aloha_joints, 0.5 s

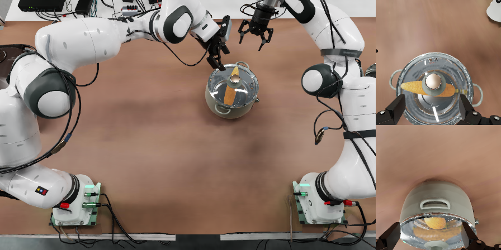R joints 8 67 23 -26 3 68 48, 624 -256 207, -48 24 -84, -44 -90 0, 90. L joints -25 35 -30 -80 -15 129 65, 471 -119 307, -15 -55 -82, -97 25 1, 80. Camera -96 20 1060, 36 2 -93, 0 -100 -2
[-0.436, 0.610, -0.524, -1.388, -0.254, 2.257, 1.136, 0.90, 0.135, 1.169, 0.398, -0.454, 0.060, 1.194, 0.842, 1.00]

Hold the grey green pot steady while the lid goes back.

[-0.442, 0.622, -0.522, -1.372, -0.253, 2.254, 1.134, 0.90, 0.132, 1.163, 0.398, -0.463, 0.060, 1.196, 0.842, 1.00]
